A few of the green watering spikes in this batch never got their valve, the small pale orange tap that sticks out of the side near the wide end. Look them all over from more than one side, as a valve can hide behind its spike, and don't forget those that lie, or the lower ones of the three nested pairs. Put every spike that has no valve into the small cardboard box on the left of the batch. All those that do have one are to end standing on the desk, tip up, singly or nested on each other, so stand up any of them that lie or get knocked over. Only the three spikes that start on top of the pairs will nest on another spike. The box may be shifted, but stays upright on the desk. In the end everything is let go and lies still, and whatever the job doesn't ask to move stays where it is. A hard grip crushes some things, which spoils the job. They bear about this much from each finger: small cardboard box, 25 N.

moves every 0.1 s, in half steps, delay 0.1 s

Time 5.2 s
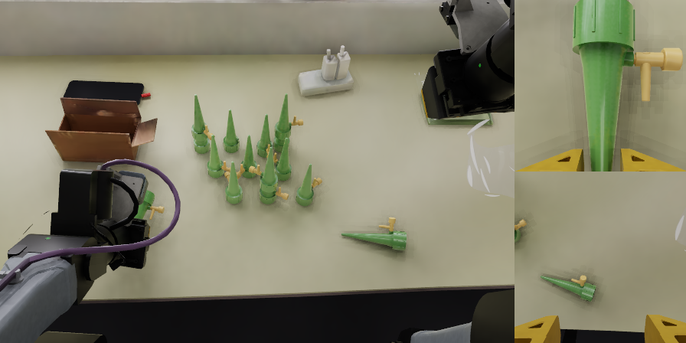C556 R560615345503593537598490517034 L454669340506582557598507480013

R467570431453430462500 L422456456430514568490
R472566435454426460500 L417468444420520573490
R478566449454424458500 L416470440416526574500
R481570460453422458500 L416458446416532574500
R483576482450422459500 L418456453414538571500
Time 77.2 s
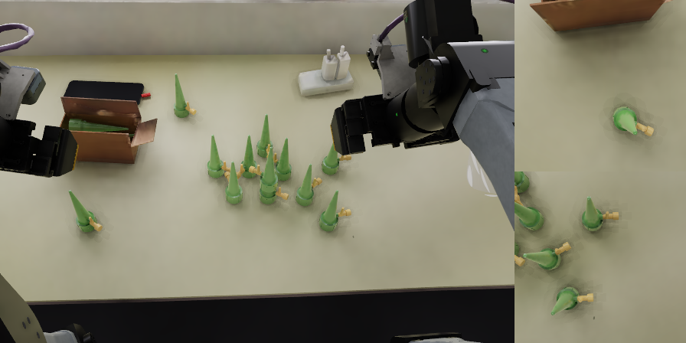C556 R545632353493587548599500516092 L427636350508588546598501480092

hold
hold
hold
hold
hold
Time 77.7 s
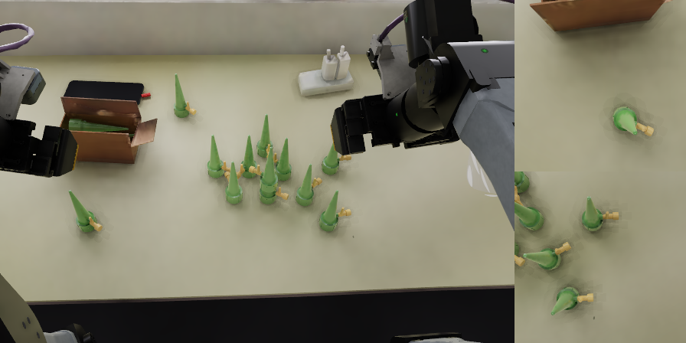C556 R545632353493587548599500516092 L427636350508588546598501480092

done
